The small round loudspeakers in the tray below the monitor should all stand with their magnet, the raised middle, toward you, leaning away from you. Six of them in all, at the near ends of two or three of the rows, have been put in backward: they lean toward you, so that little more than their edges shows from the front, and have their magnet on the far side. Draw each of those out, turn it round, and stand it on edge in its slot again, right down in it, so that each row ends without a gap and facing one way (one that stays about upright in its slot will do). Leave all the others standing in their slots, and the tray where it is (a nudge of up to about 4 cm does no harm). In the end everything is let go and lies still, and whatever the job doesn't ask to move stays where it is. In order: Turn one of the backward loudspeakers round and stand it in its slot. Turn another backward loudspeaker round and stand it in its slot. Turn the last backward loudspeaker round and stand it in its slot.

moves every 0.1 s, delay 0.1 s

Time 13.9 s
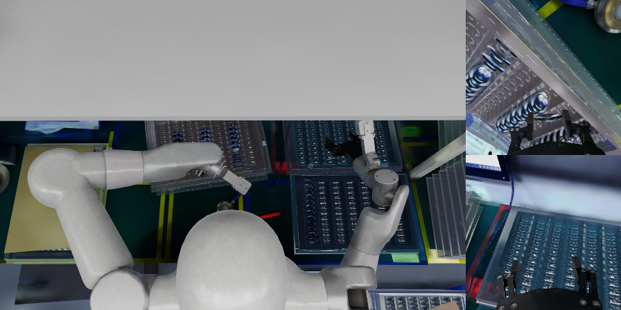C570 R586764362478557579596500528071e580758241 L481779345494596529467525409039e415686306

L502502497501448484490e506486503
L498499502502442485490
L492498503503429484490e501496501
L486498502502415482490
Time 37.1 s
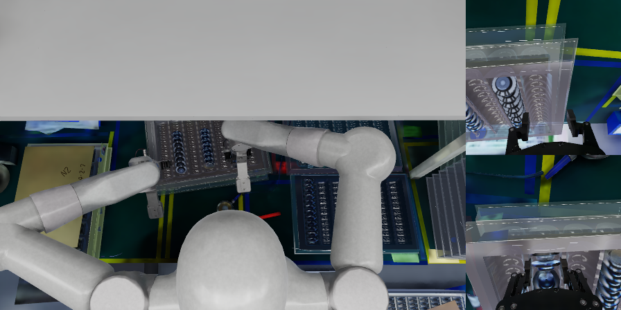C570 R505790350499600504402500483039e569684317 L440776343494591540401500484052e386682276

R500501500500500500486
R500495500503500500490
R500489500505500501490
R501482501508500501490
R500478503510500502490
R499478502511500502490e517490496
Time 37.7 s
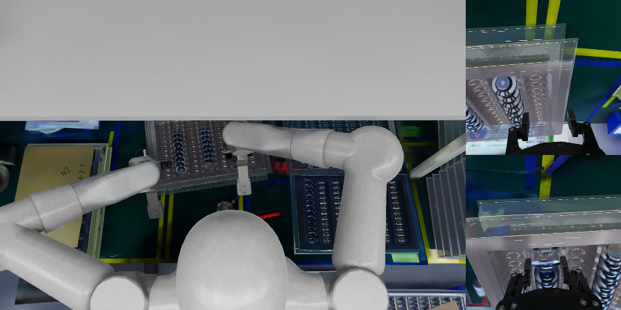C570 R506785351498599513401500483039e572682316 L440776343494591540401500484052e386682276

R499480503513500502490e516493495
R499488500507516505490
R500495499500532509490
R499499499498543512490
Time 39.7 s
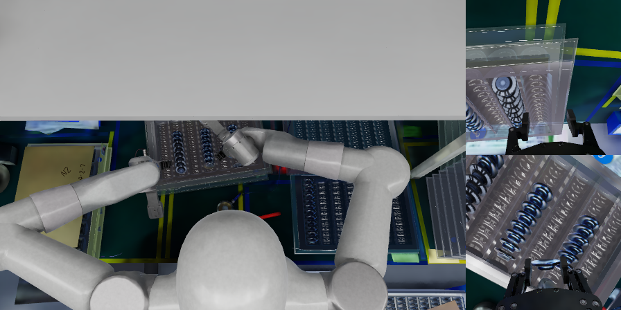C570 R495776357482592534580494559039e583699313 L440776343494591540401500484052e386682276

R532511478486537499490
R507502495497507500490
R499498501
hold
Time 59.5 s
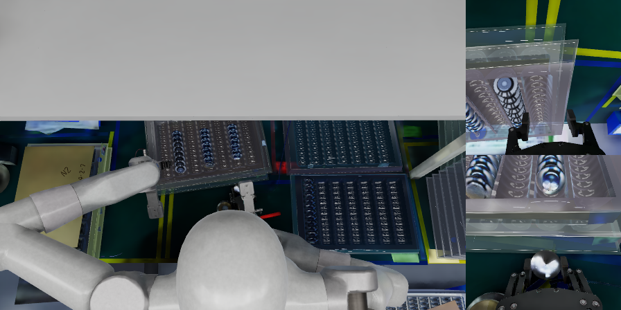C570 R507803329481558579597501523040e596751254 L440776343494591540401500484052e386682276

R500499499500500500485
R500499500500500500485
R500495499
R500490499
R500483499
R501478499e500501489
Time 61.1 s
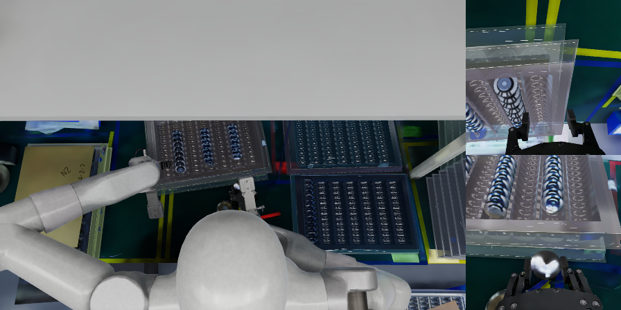C570 R507787328478559577596500527040e598750251 L440776343494591540401500484052e386682276

R503472525498487499490e514489516
R505475534499488499490e512488519
R505485533499490499490
R505490527500494498490
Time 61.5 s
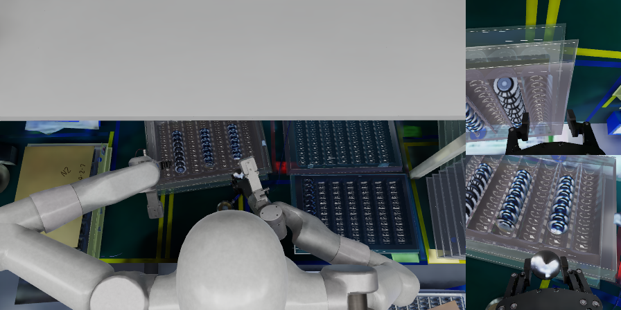C570 R507779336465563569590502544040e603746258 L440776343494591540401500484052e386682276

R504495522500495498490
R501497519500495499490
R504498518500496499490
R502498511506487488490
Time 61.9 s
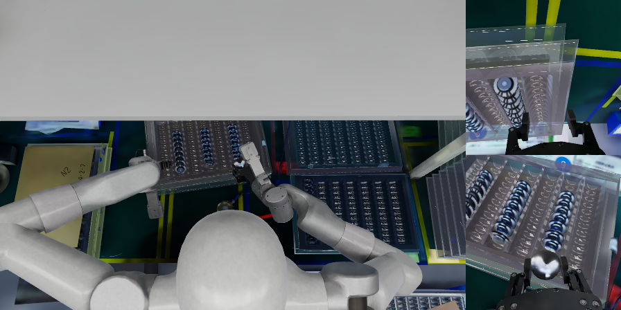C570 R507777345459565565585501553040e605741266 L440776343494591540401500484052e386682276

R503499505514478477490
R502499503519471470490
R503498503521466465490
R503496505522465463490
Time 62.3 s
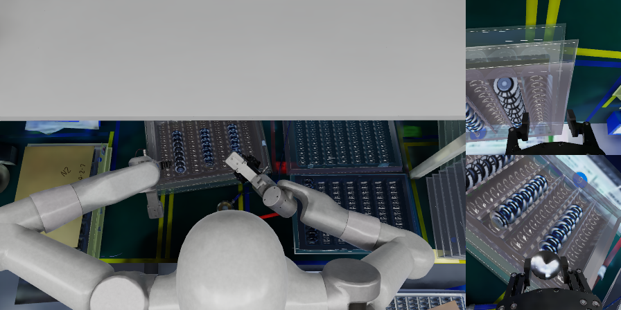C570 R507778345459565564555462574040e609732276 L440776343494591540401500484052e386682276

R504494506523465463490
R502494506523465463490
R503493507523465463490
R501493507523465464490e485444536
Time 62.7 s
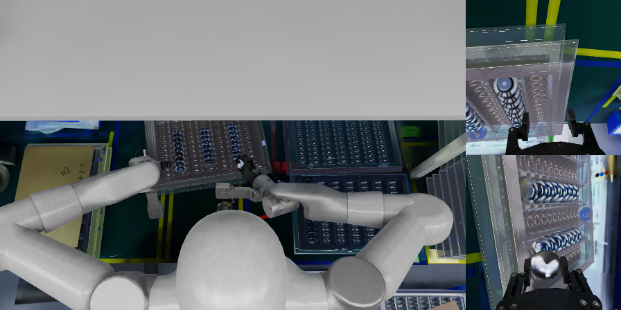C570 R508779345460565564474425561040e608708295 L440776343494591540401500484052e386682276

R500492507523464464490e478444532
R500495504522464463490
R500494506523464463490
R500494506523464463490
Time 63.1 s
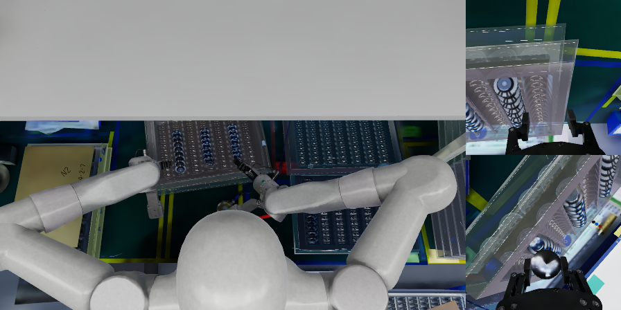C570 R508778345459565564418443506040e597686307 L440776343494591540401500484052e386682276

R500495506523464463490e462459514
R500496505522466466490e469470507
R503499503519471469490
R502500503511488481490
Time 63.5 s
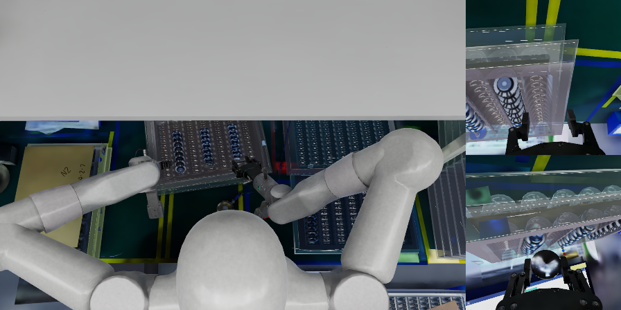C570 R508777345459564565414495450040e585674312 L440776343494591540401500484052e386682276

R502501504504506496490e504518503
R499503502501512501490e507531504
R502508501500515501490
R499509500500514501490
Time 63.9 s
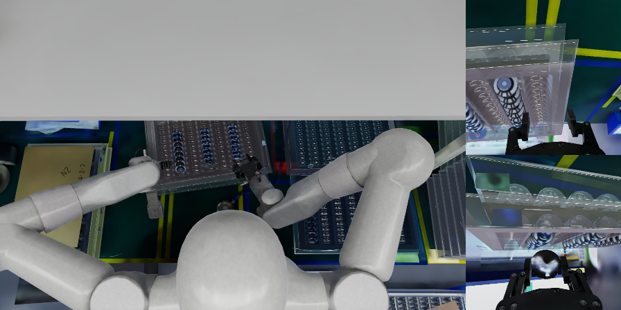C570 R509777347469563572408500461040e583678313 L440776343494591540401500484052e386682276

R497509499500511501490e493527505
R498507500501509500490e497526503
R501507499500505500490
R499505499500503501490
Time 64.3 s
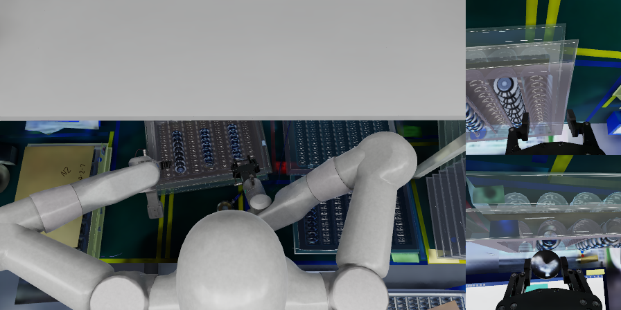C570 R508780347480562576403500475040e580687315 L440776343494591540401500484052e386682276

R500505501500506500490
R499506501500506500490
R498504501501504500490
R500502501
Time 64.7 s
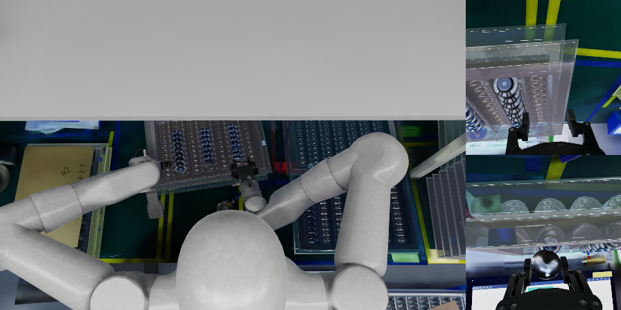C570 R509782347486561578401500483040e577690315 L440776343494591540401500484052e386682276

hold
hold
hold
R498500501500499500490
R495501500
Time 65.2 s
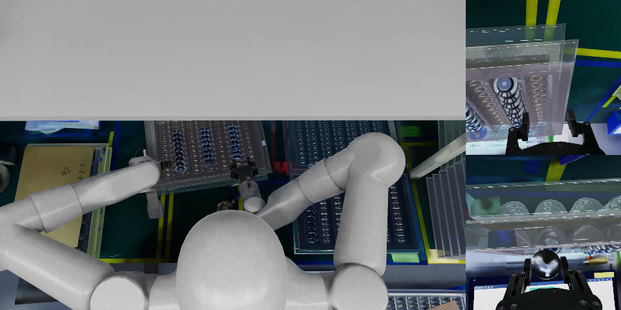C570 R508782347486561578401500483040e576691316 L440776343494591540401500484052e386682276

R495502500500499500490
R496504499
R497505499
R497504499
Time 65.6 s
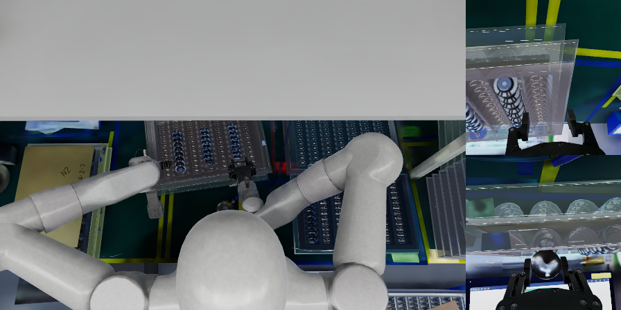C570 R506783347485561578402500482040e575692316 L440776343494591540401500484052e386682276

R498505500
R500506500
R500506500
R501506499
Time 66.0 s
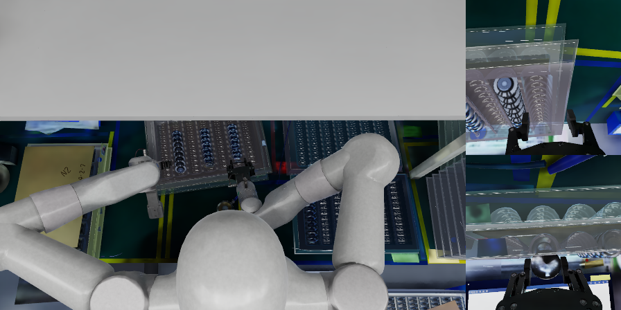C570 R506785348485561578402500482040e574693316 L440776343494591540401500484052e386682276

R501505499
R501505499
R500504500
R500503500
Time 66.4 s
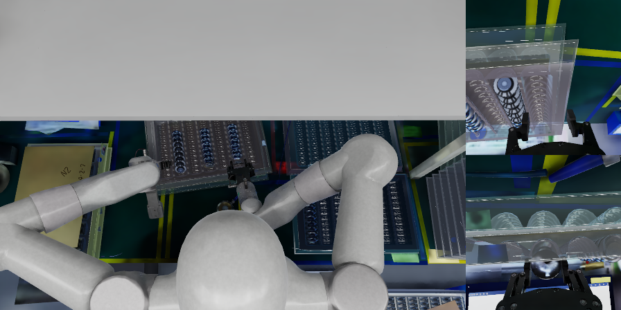C570 R506787347485561578402500482040e573694316 L440776343494591540401500484052e386682276

R500502500
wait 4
R501501499
R501502499
R501502499
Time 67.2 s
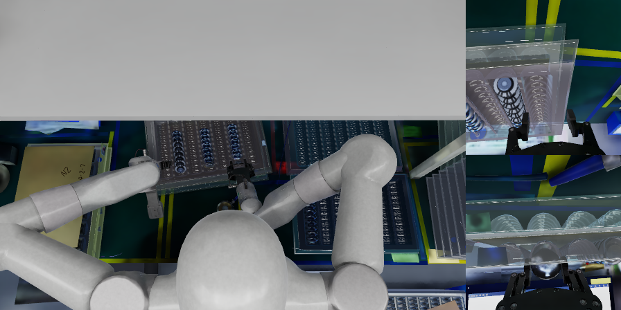C570 R506787347485561578402500482040e573695316 L440776343494591540401500484052e386682276

R500502499
R500502500
R500502500
R500502500
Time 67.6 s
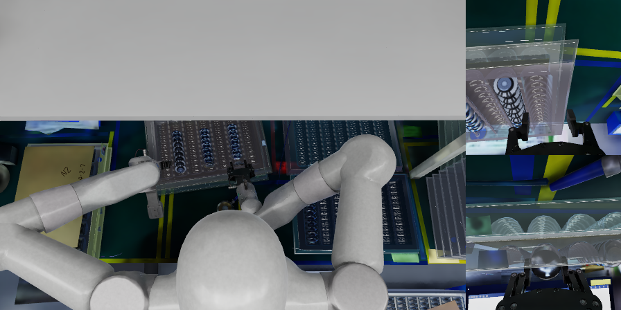C570 R506788347485561578402500482040e573695316 L440776343494591540401500484052e386682276

R500502500e505506498
Re505505498
R500500500
hold
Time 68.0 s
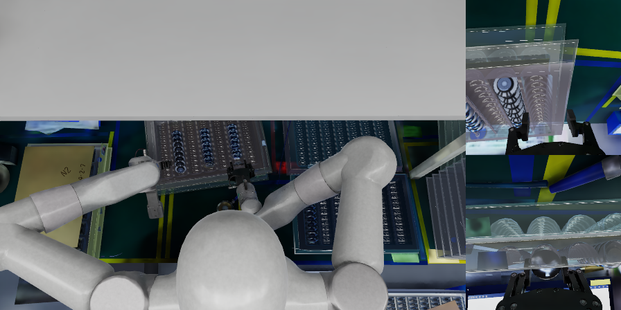C570 R506788347485561578402500481040e574697316 L440776343494591540401500484052e386682276

R501499500
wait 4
R501499500500500500514
R500498500500500500513
R500499500500500500510
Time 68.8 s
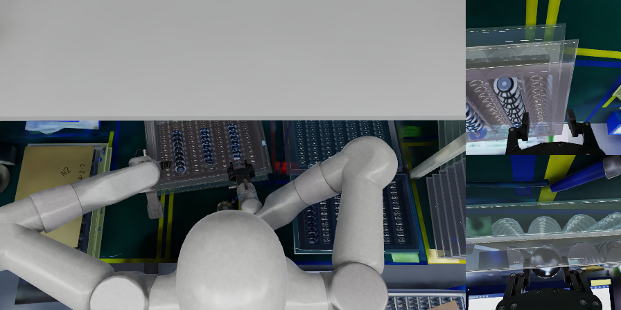C570 R506788347485561578402500482046e574696316 L440776343494591540401500484052e386682276

hold
R500498500496500499500
R500496499491500499500
R499493501488500499500
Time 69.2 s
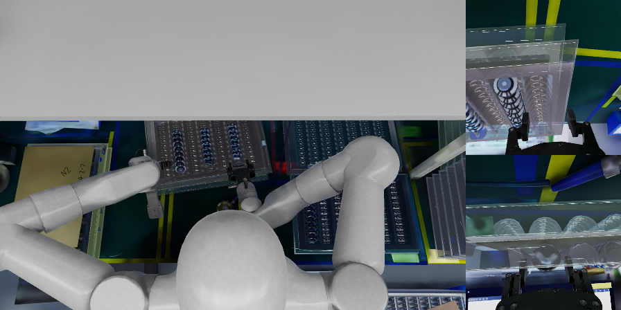C570 R506788346486567573402500481052e576694315 L440776343494591540401500484052e386682276

R500492502485501498500
R500492503485501498500
R499492505486501499500
R500494505485501498500
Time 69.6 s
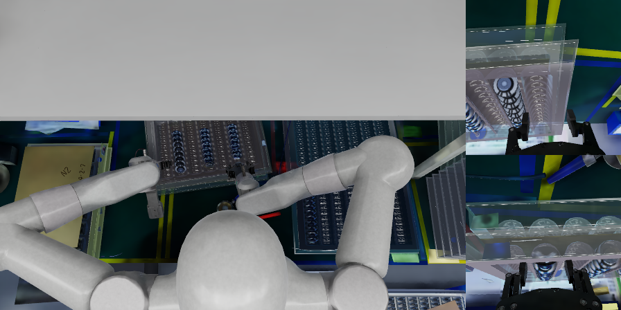C570 R506787345490583554402500482052e581689315 L440776343494591540401500484052e386682276

R500494505485501498500e500486500
R499495505486501498500e498488501
R499495505486500498500
R498497504485500498500
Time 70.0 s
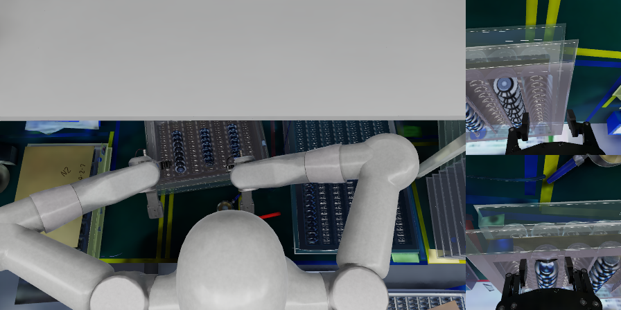C570 R507786345494594533402500482052e580686315 L440776343494591540401500484052e386682276

R499498504485501498500
R499498504487501498500
R499499503490501499500
R498500502495500500500
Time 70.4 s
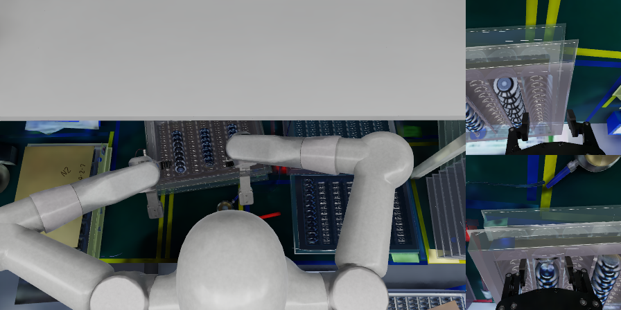C570 R507785345497599515401500483052e578685315 L440776343494591540401500484052e386682276

hold
hold
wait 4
R500506501495500499500
R499512502490500498500
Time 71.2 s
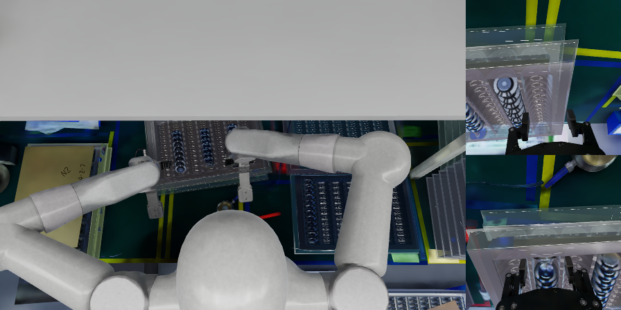C570 R506785346498599511402499483052e577686316 L440776343494591540401500484052e386682276

R499512503493501498500
R500509501
R501505499499500500472
R501502500499500500472e497496501
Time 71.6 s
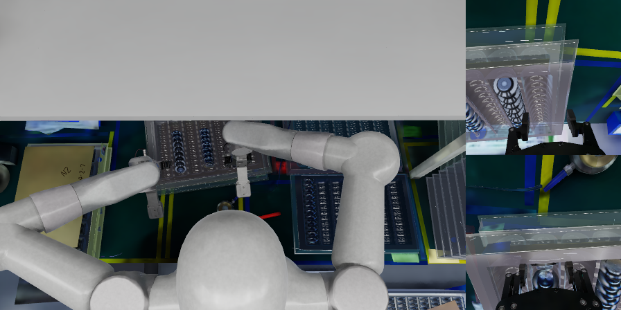C570 R506789346499600503401500483047e573689316 L440776343494591540401500484052e386682276

R502501501500500499482e497495501
R501500501500499499486
R501500500500500500486
R501500500500500500486
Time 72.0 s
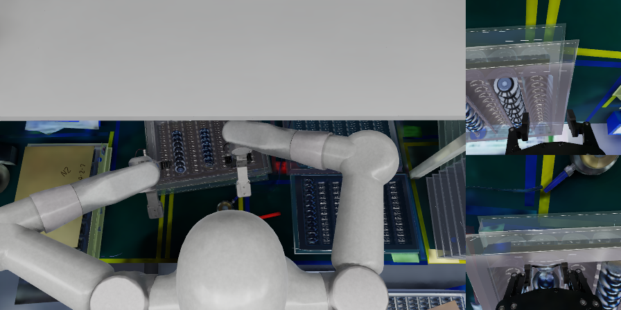C570 R506789346499600502401500483039e572687316 L440776343494591540401500484052e386682276

R501495500503500500490
R501489501506500500490
R501482501508500503490
R500479502510500505490
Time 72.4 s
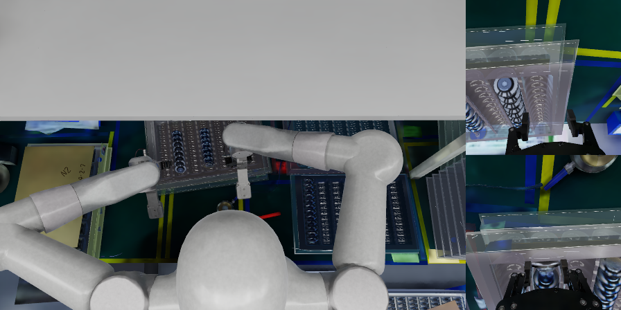C570 R506786346498600509401499483039e576685315 L440776343494591540401500484052e386682276

R500479503511500508490
R499481502511500511490
R501489501504517511490
R502496499497534510490
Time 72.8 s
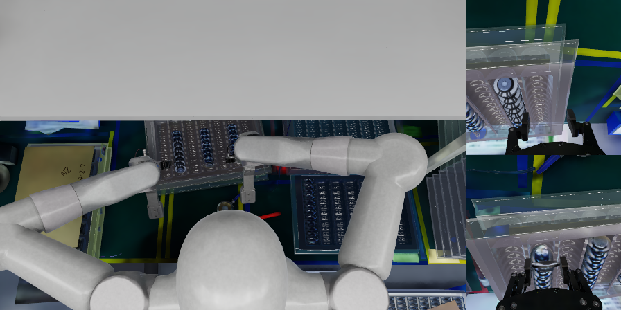C570 R505779348486596523401487493039e585684313 L440776343494591540401500484052e386682276

R501500498494544511490
R500501497492549512490
R500502497491551513490
R499502497492552513490
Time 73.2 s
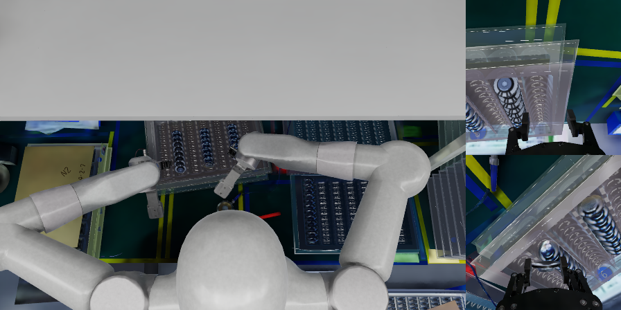C570 R506778348486596523426474562039e588692311 L440776343494591540401500484052e386682276

R499502497492552513490
R498502496492551513490e503549490
R499503496492551514490e500508499
R497506493491552515490
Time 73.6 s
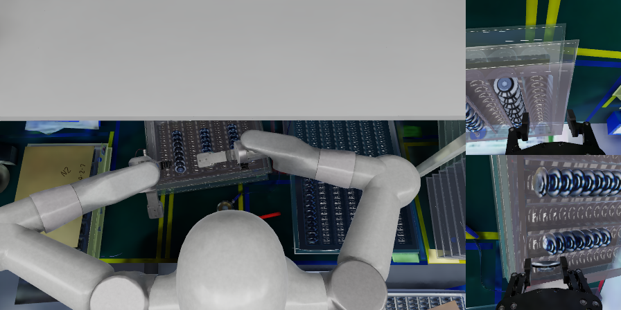C570 R505778348486596523483474595039e590702310 L440776343494591540401500484052e386682276

R506500502491563513490e499488503
R512499504488579513490e500492502
R519502501484592514490
R526504498478605515490e503501499
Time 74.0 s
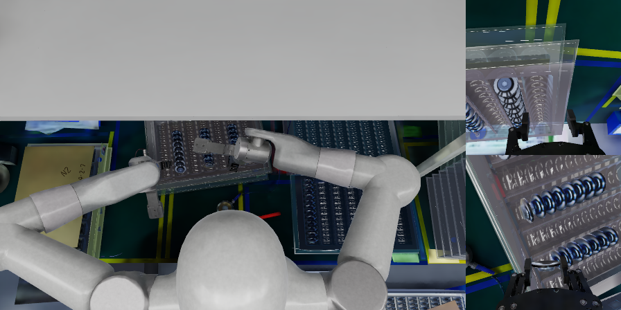C570 R497777349473593526525481595039e590703310 L440776343494591540401500484052e386682276

R535508492473612515490e504502498
R544510491468619514490e504508496
R552514488468604508490
R554517483469585502490e504507496
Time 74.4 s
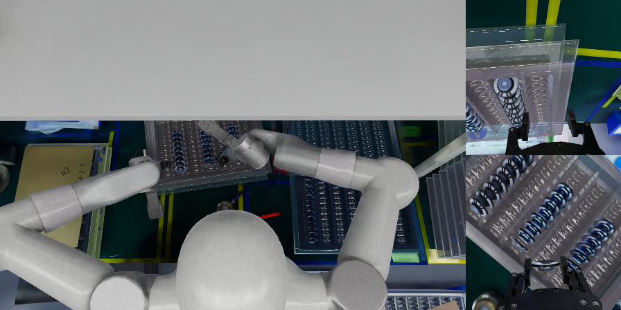C570 R492774352468589531568499573039e590705309 L440776343494591540401500484052e386682276

R549519477473560498490
R534513481483533496490
R508504495496507499490e501496501
Re500494502
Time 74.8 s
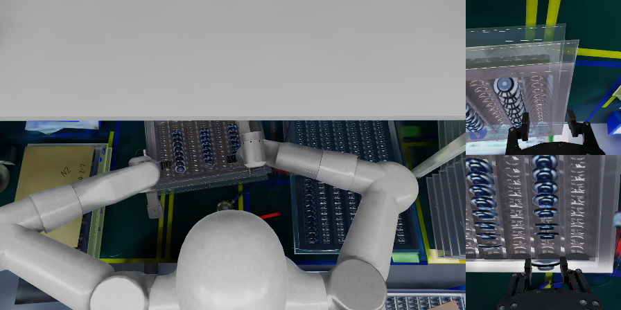C570 R505779347485596522598511517039e591707308 L440776343494591540401500484052e386682276

R501498502
hold
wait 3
R500503502500500494490
R500506504500500488490
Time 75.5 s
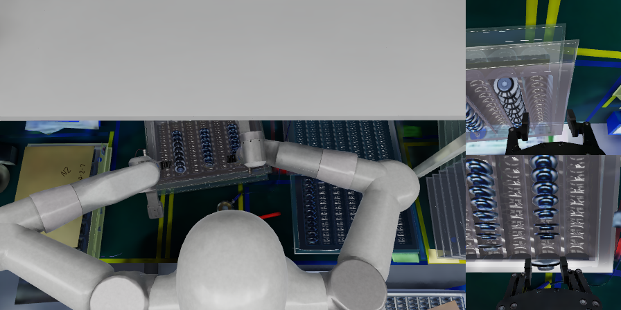C570 R506779348490597522598507516039e589706309 L440776343494591540401500484052e386682276

R496510505499499492490
R496513505498499498490
R500516503497500499490
R500516501497500499490
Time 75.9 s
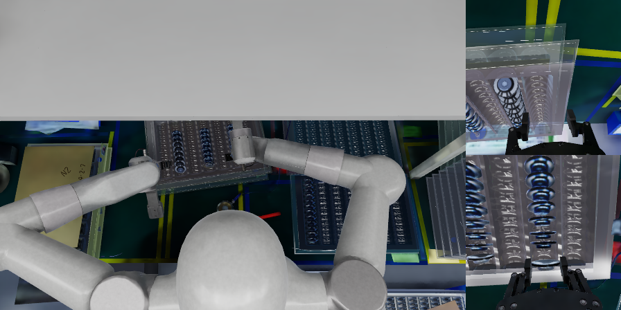C570 R506783350496598521599500516039e583707311 L440776343494591540401500484052e386682276

R499514498
R500512497
R500509497
R500506498
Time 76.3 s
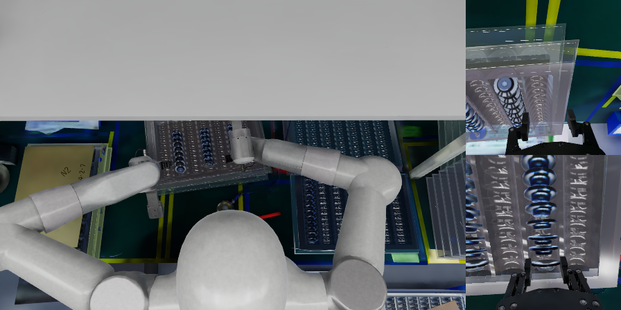C570 R506788350497598519599500516039e582709311 L440776343494591540401500484052e386682276

R500504498499499500514
R500503498499499500514
R500502498500500500511
R500501498
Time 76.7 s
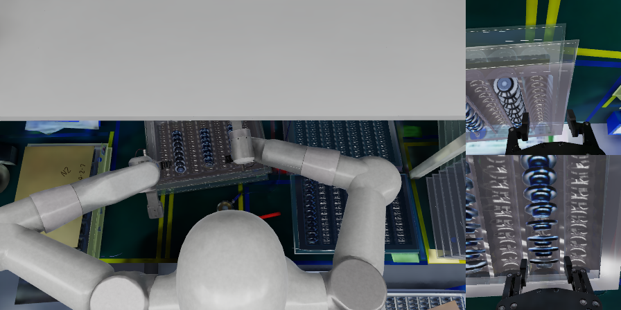C570 R506789350497598519599500517050e582709311 L440776343494591540401500484052e386682276

R500501498
hold
hold
R502492501503500500500
R503482501506500501500
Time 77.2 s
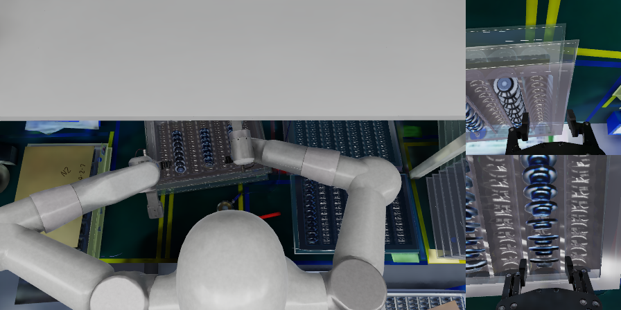C570 R506788350497598520599500517052e584709310 L440776343494591540401500484052e386682276

R512477506509500502500
R520476510511500502500
R523483510509500501500
R519489508506500501500
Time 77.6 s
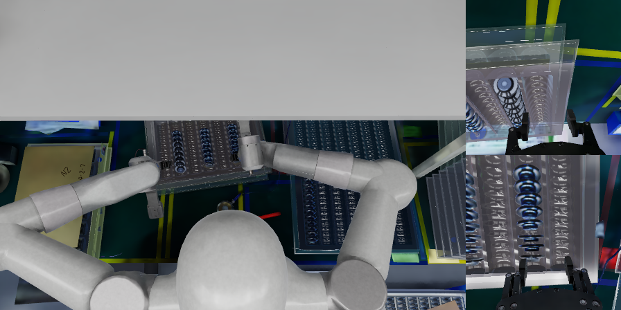C570 R511781352495595531598500517052e590706308 L440776343494591540401500484052e386682276

R516492506504500501500
R513494505504500501500
R508496503e507490498
R506497502e504489500
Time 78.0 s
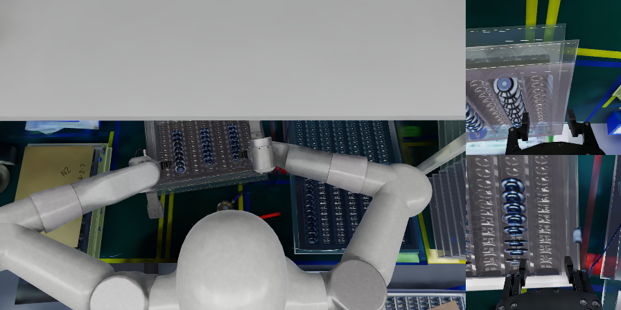C570 R517778354493593537598500518052e597704306 L440776343494591540401500484052e386682276

R506494504
R506495503502500500500
R505496502
R505496502
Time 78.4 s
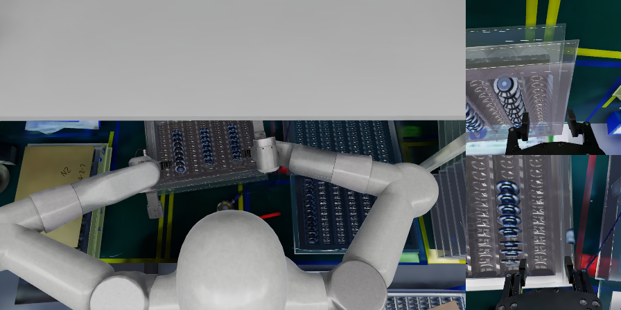C570 R519777355493592538598500518052e599702305 L440776343494591540401500484052e386682276

R504496503
R504496503501500500500
R502497502
R500497501
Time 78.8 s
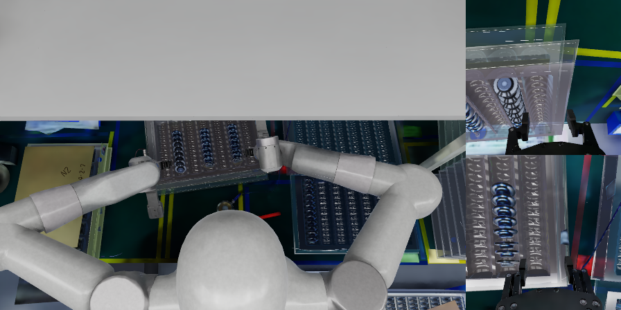C570 R521776356493592539598500517052e600701304 L440776343494591540401500484052e386682276

R499498501e500494501
R500498501
R500498501
hold
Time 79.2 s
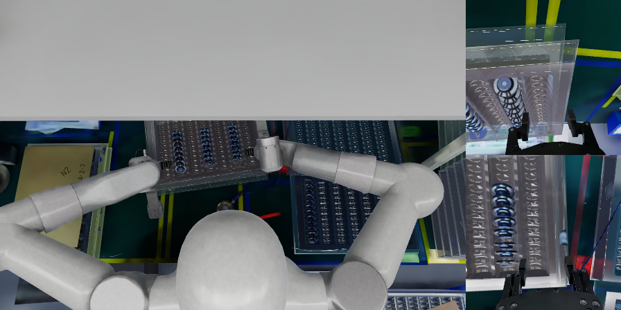C570 R521776356493592539598500518052e600700305 L440776343494591540401500484052e386682276

hold
hold
hold
hold
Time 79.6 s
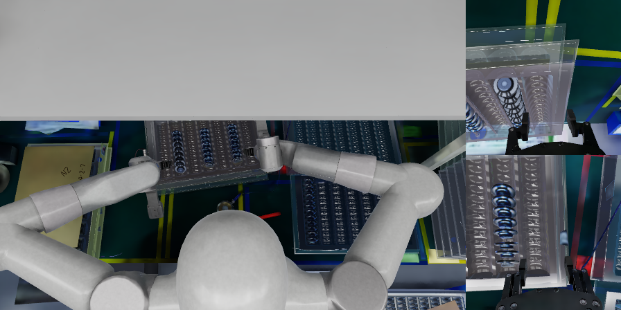C570 R521776356493592539598500518052e600700305 L440776343494591540401500484052e386682276

hold
hold
hold
hold
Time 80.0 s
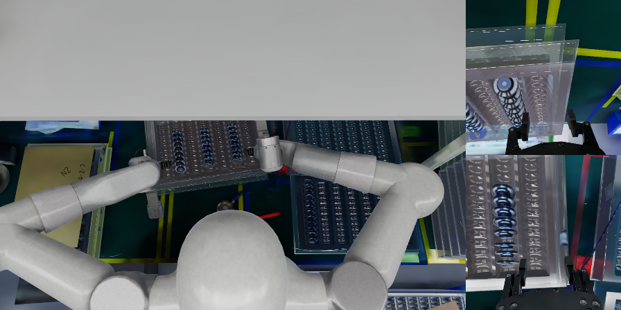C570 R521776356493592540598500518052e600700305 L440776343494591540401500484052e386682276

hold
hold
hold
hold
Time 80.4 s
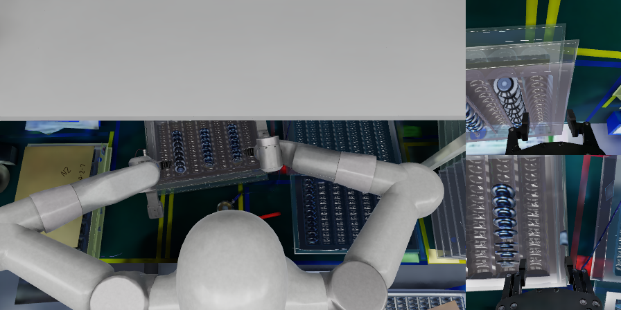C570 R521776356493592539598500518052e600700305 L440776343494591540401500484052e386682276

done
